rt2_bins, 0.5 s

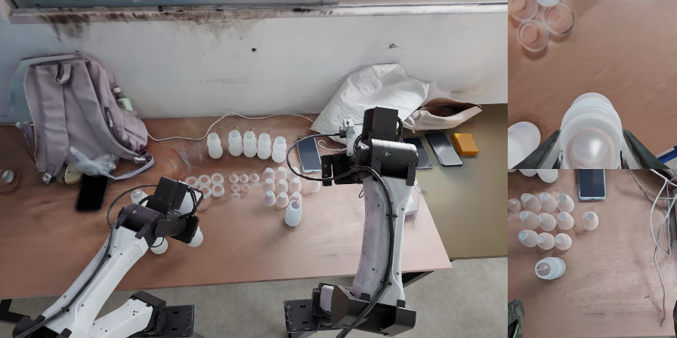R 267 -276 325, 48 -2 -88, 0 -100 2, 98. L 219 130 161, 35 -16 -92, -42 -91 0, 38. Camera -116 -43 933, 55 -2 -83, -5 -100 -1

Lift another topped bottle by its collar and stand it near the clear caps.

0 128 128 128 128 128 128 0 128 128 127 129 131 128 170
